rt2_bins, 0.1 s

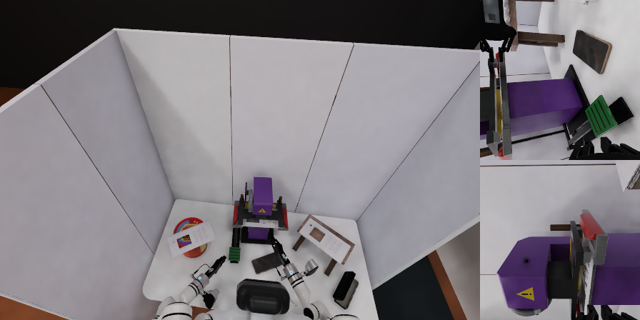R 403 -77 237, 88 48 0, 0 0 -100, 12. L 336 156 117, 78 -52 -36, -26 26 -93, 18. Camera -96 63 1319, 68 3 -73, 6 -100 1

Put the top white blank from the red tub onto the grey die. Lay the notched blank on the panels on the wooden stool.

0 128 128 128 128 128 128 206 120 147 135 123 118 145 182
